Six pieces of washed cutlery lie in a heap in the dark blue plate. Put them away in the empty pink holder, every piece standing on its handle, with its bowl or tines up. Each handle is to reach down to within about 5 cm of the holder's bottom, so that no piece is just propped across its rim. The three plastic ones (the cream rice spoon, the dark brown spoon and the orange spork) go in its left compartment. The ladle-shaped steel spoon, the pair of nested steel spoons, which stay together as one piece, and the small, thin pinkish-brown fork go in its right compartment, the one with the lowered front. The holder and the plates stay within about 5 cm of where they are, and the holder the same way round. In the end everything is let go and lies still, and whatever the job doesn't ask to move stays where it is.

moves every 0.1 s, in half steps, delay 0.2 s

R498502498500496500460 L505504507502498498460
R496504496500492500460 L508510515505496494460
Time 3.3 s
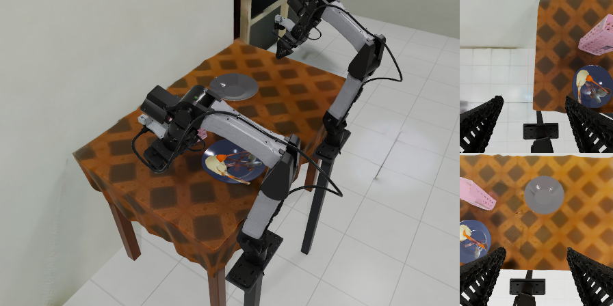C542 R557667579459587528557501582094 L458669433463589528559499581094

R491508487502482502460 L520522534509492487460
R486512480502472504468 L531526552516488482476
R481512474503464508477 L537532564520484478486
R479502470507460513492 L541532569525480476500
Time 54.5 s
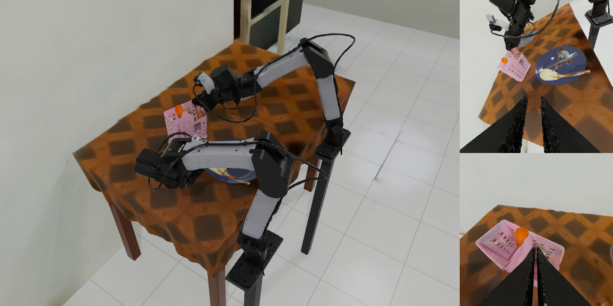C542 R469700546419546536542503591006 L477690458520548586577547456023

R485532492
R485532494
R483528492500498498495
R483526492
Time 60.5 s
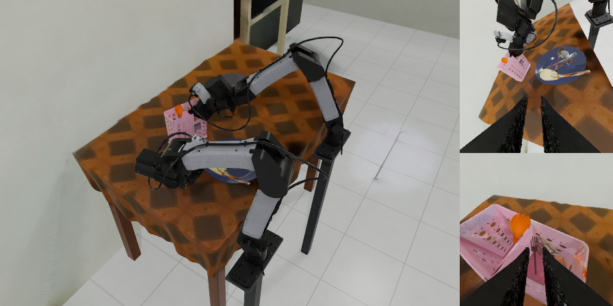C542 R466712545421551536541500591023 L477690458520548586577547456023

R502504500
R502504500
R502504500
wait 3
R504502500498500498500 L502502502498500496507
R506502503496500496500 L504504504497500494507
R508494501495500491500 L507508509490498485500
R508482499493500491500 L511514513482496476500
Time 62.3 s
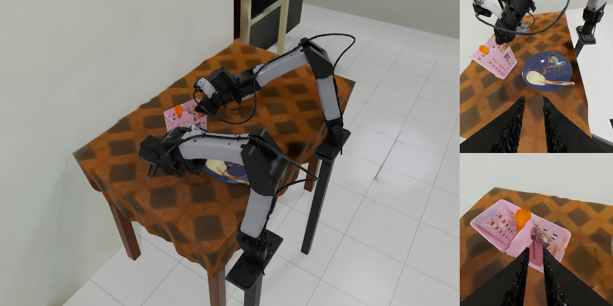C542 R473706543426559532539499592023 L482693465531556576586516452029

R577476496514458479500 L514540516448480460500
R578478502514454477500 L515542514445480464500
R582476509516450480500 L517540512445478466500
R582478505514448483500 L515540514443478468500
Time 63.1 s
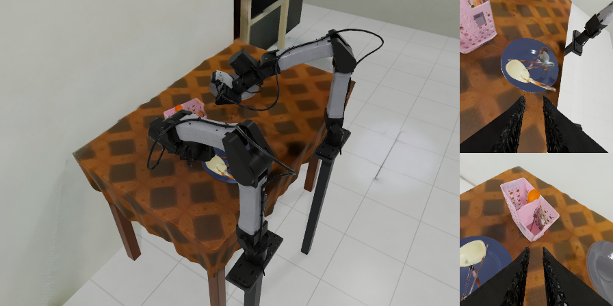C542 R493698542428569511501485599023 L489701473546572552589466469029

R584482489510438499500 L515540508437474483500
R584480487508438503500 L515542506437474485500
R584480485507436509500 L514542505435472487500
R582480483507436513500 L514542505435472491500
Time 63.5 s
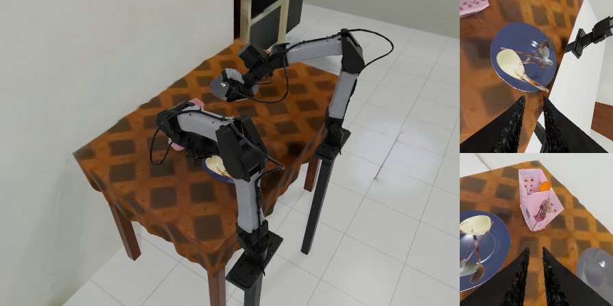C542 R503697544430571497476480595023 L492705476549579538587452488029

R583480481506438517500 L514540505434470495500
R581478476506438521500 L514540503436470499500
R583476475505440527500 L512540503435470503500
R583476475505440533500 L512542501435470505500
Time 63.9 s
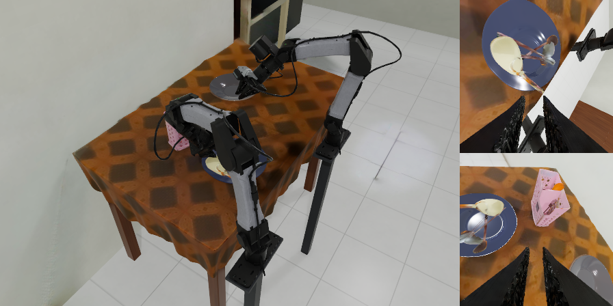C542 R512695546430570485456475587023 L495708480550583524585447507029

R583476473504444537500 L510542501435470509500
R580474470506446541500 L510542499436470511500
R572474467504452539500 L508544497436470515500
R566474465502456538500 L507546493438470520500
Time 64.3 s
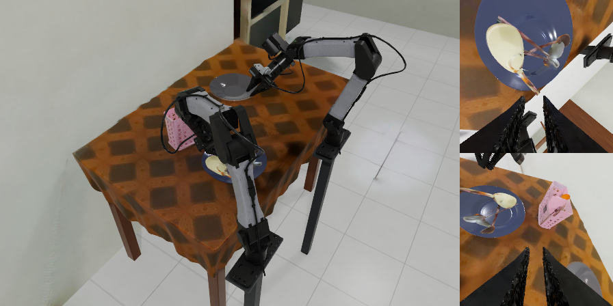C542 R523694548428563472442466574023 L498712483547588509583453530029

R552478465499464532500 L501554488441470524500
R542482464497472524500 L496556483447474525500
R532482465496480520500 L492552481453478523500
R526484467493486513500 L488546481462482520500
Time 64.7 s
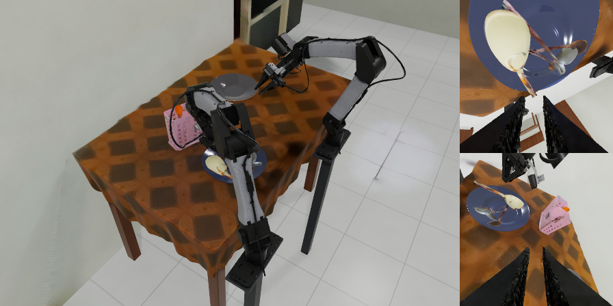C542 R531692548425553461436453560023 L501717486541591492580469552029

R523486470491490509500 L486540480466486519500
R521486474491494507500 L488538481470490517500
R521488476491494507500 L488538481470492515500
R520488478491496507500 L490534481472494513500
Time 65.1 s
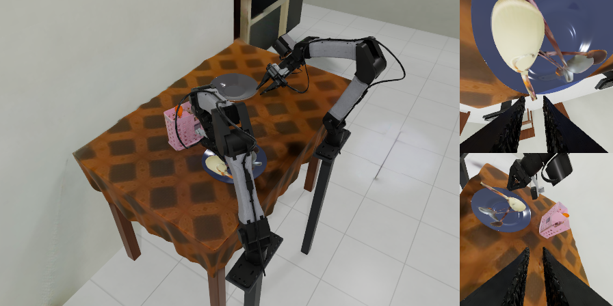C542 R532691547425550458435449556023 L501722486536592484576481562029

R520488478489496505500 L490534483474496513500
R520488478489496505500 L490532481474496513500
R520488478489496505500 L490528481479498512500
R518488480489496505500 L490524481481500510500
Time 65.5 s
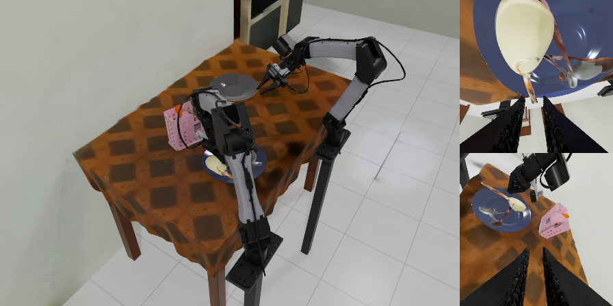C542 R533691547424550458435448555023 L501724486534592480574487566029

R518488480489496505500 L490520481483500508500
R518488480489496505500 L490520481483502506500
R518488480489496505500 L490520481483502506500
R518488480489496505500 L490520481483502506500
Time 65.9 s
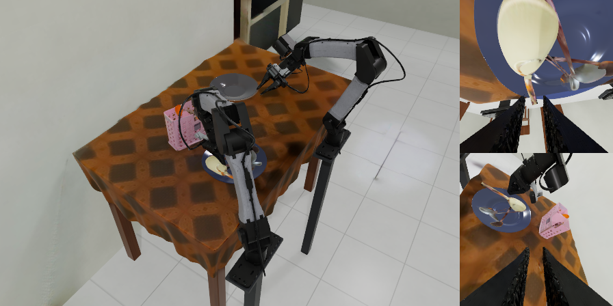C542 R533691547425550457435448555023 L501725485532592478573490567029

R518488480489498505500 L490520481483502506500
R518488480489498505500 L490520481483502506500
R518488480489498505500 L490518481483502506500
R518490480489498505500 L490518481483502506500
R518490480489498505500 L494516483485502504500
R518488480489498505500 L496510485489502505500
R518488480489498505500 L495510487489502505500
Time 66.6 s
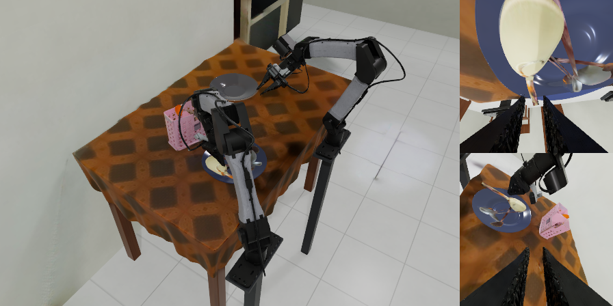C542 R533691547425550457435448555023 L501726485531592476574492567029

R518488480489498505500 L495510487489502505500
R518488480489498505500 L495510487489502505500
R518488480489498505500 L495510487489502505500
R518488480489498505500 L495510487490502503500
R514488483492498503500 L495510487490502503500
R509492487492498501500 L497510488490502503500
R505498492494498499500 L497510488490502503500
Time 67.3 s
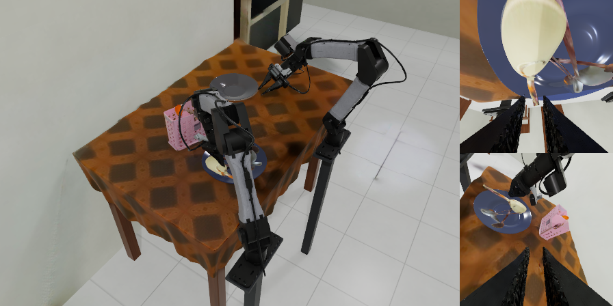C542 R534690546424548456435447555023 L500726485531592476573493568029

R505502494 L495510487490502503500
R502502496 L495510487490502503500
L497510488490502503500
L497510488490502503500
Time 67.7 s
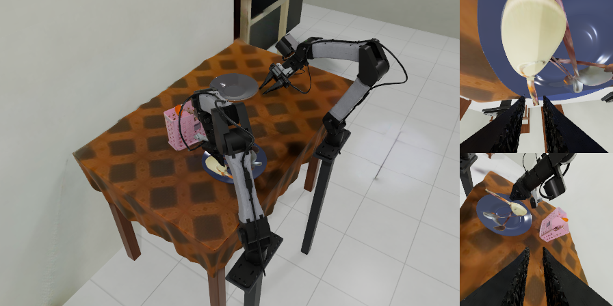C542 R535689545424546455435448556023 L500726485531592476573493568029

L497510488490502503500
L497512494494502501500
L498512500496500498500
L496524500494498497500
L494532499490498497500
L496540498488498495500
L498540500488498495500
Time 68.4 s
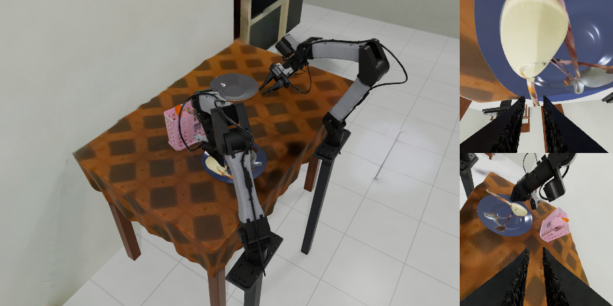C542 R535689544424546454435448556023 L500728485531591474573494568029

L498528498492498497500
L498522500494500497500
L498520500494500497500
L498524500494500497500
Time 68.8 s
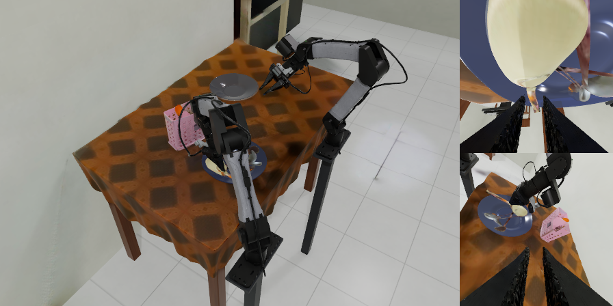C542 R535689544424546454435449556023 L500733484533589470573496568029

L500522498492500497500
L500520498494500497500
L500520498494500497500
L500516498
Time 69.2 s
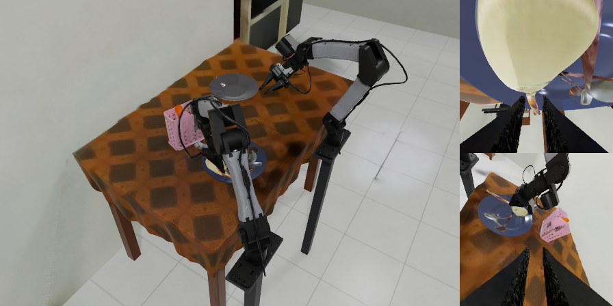C542 R535689544424546454435449556023 L500735484534588468573497568029

L498514498
L498510498
L498508498
L500508498
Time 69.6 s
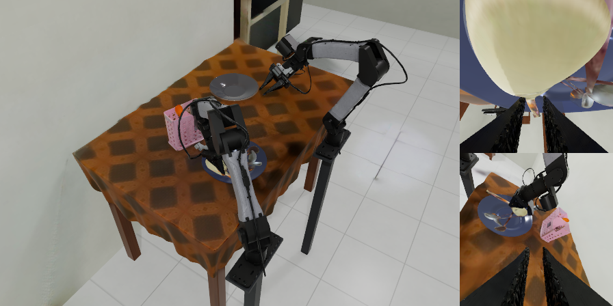C542 R535689544424546454435449556023 L500736484534588467573497568029

L500508498
L500508498
L498508498
L498506498
L500504498
hold
L500502498498500500470
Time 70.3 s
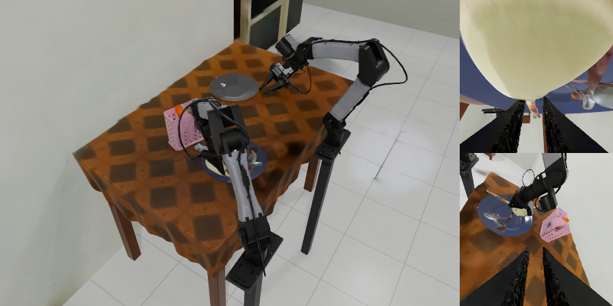C542 R535689544424546454435449556023 L500737484534588466573498568029

L500502498498500500470
L500502498498500500489
L498502496
L498502496
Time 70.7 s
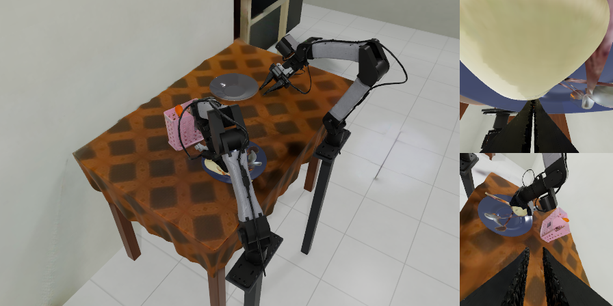C542 R535689544424546454435449556023 L501737484535587466573497568003

L498502496
L498502496
L498502496
L498496498500500502497
L498488498504500502497
L498474498508500503497
L498460498512500505497
L498444498515500506497
L498430498519500508497
L498412500525500511497
L498406498529500511497
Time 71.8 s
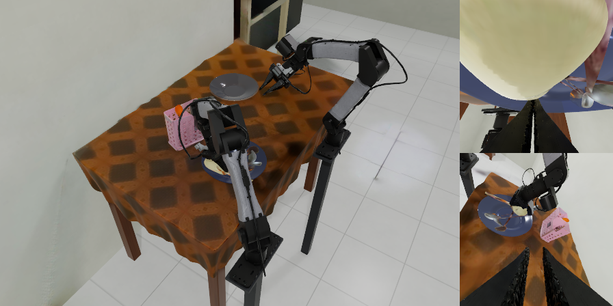C542 R535689544424546454435449556023 L501736484534588467573497568003

L498406496529500511497
L498408496529500511497
L498424496525500509497
L501436494519500508497
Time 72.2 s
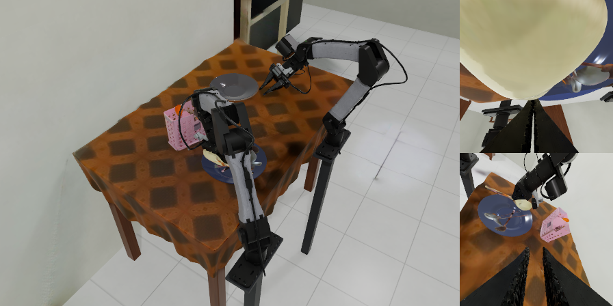C542 R535689544424546454435449556023 L500725485530593478573492567003

L501456494514500505497
L501468494510500505497
L501472494510500503497
L501472494510500503497
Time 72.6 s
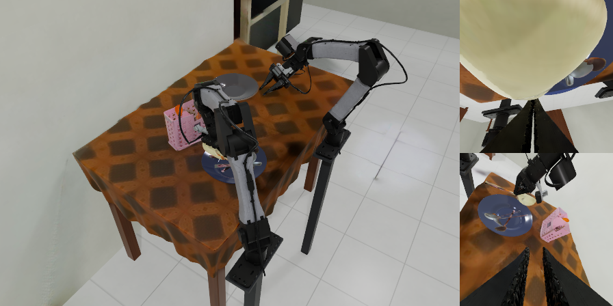C542 R535689544424546454435449556023 L500719486528595484574489567003

L501472494510500503497
L501472494510500503497
L501472494510500503497
L500474496510500503497
L498482500508500503497
L498494502
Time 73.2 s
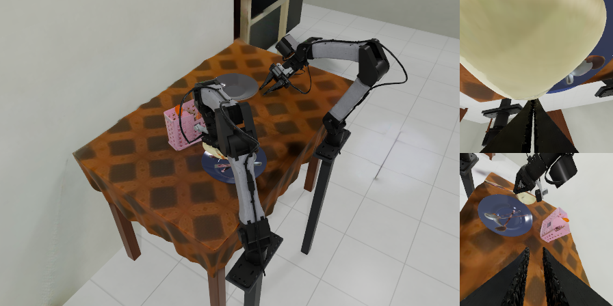C542 R535689544424546454435449556023 L500717485528595486574489567003

hold
L498504502
L498504502
L498504502
L498502504
L498502504
L498502504
L498502504
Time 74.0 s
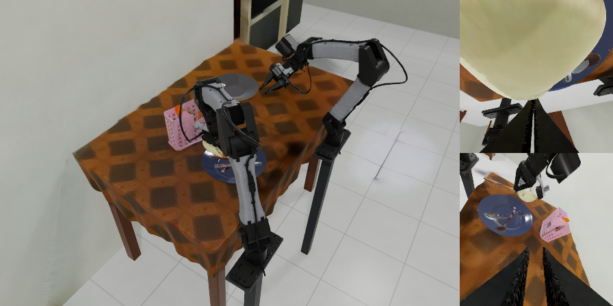C542 R535689544424546454435449556023 L500715485527595487574488566003

L498502504
L498502504
L498502504
L498502504
L498502504
L498502504
L498502504
L496494504504500502497
L496484504505502507497
L489464509513502513497
L482446514518502522497
L471422525529504531497
L464406534534504538497
L460396540538504544497
L460394540539502546497
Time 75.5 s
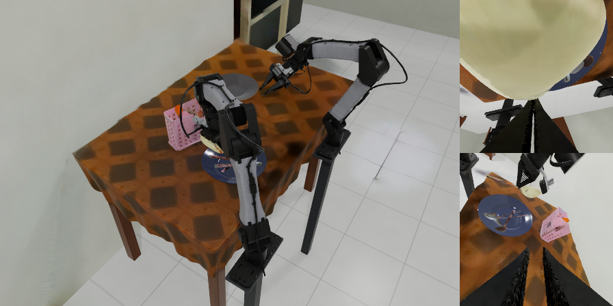C542 R535689544424546454435449556023 L498708486519598494575489565003

L460396540539500546497
L457396542542498545497
L451398549544496545497
L446402555546494545497
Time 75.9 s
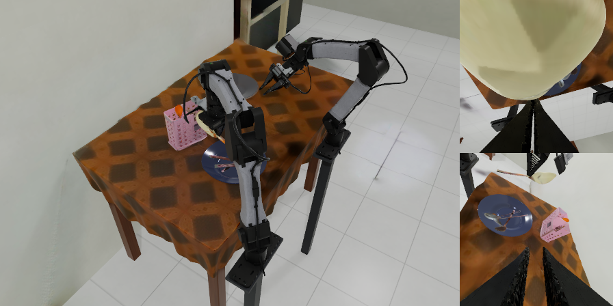C542 R535689544424546454435449556023 L494695489503600509578492562003

L439410564547492547497
L432416571549490547497
L425422579551490548497
L421428582549488547497
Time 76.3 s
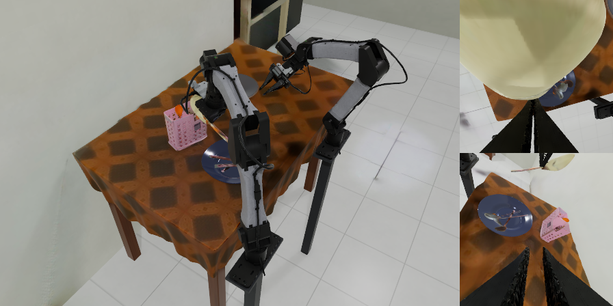C542 R535689544424546454435449556023 L486683493483595527578497563003

L417432584549486547497
L415430585551486548497
L411424583553484548497
L409414581555482550497
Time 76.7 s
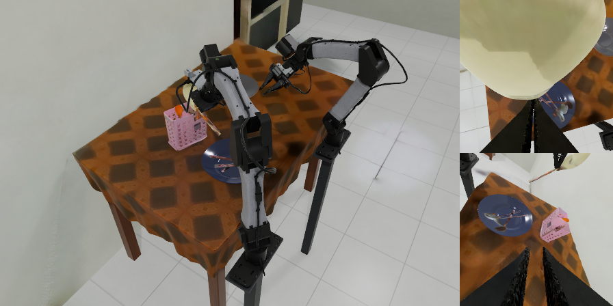C542 R535689544424546454435449556023 L478677502465584541575499566003

L407406583557480550497
L411406581557480548497
L431416563548484537497
L435426562545484533497
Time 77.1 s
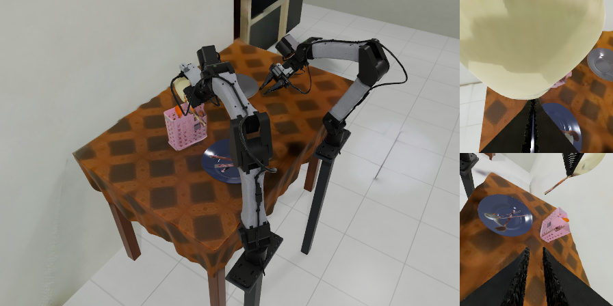C542 R535689544424546454435449556023 L468673511449569552571500570003

L441438560541484530497
L443450560539486528497
L450466553530488523497
L454478551524488521497
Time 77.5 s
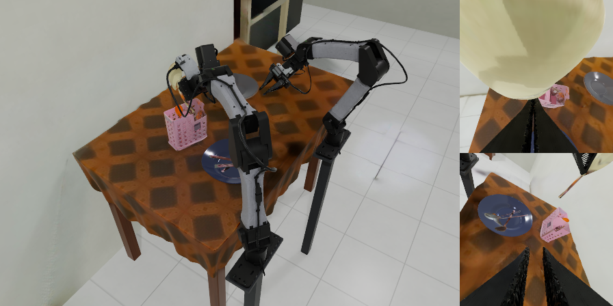C542 R535689544424546454435449556023 L461665517439553559568496574003

L459482548522490518497
L461482546522490516497
L463484542521492514497
L466484541521492514497
